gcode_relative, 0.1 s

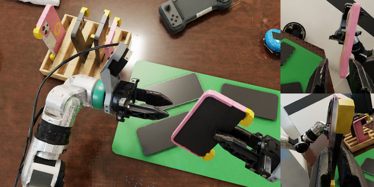R 238 -94 228, 26 96 11, 87 -18 -46, 7. L 267 12 204, -5 -99 16, -86 12 50, 33. Camera 120 25 705, 31 7 -95, 22 -98 0

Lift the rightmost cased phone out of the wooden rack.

T1 G91 G1 X-1.9 Y0.2 Z-2.3 A-1.4 B-0.9 C2.4 S0.0
T2 G91 G1 X-7.0 Y1.6 Z-0.1 A1.8 B-1.4 C-0.2 S33.6
